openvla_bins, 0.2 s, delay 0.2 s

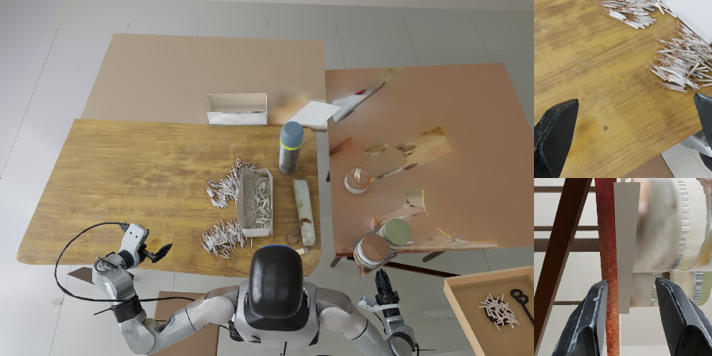R 364 307 1062, -14 -88 45, 1 -46 -89, 34. L -315 175 946, 45 -30 84, 85 44 -29, 82. Camera 1093, 0 -47 -89

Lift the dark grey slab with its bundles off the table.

131 123 130 127 127 126 106 128 128 128 128 128 128 255
